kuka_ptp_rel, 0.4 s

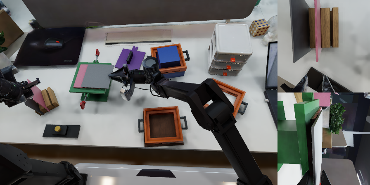R joints 40 144 99 41 -47 -95, 413 200 112, 5 100 -5, -1 5 100, 15. L joints 35 84 81 -64 1 2, 274 500 178, 28 19 -94, 55 -83 0, 15. Camera -11 -9 742, 48 12 -87, 6 -99 -11

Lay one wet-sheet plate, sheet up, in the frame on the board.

R: PTP_REL {A1 0.01, A2 0.09, A3 0.16, A4 -0.12, A5 0.04, A6 0.02}
R: GRIP(16.0)
L: GRIP(15.3)
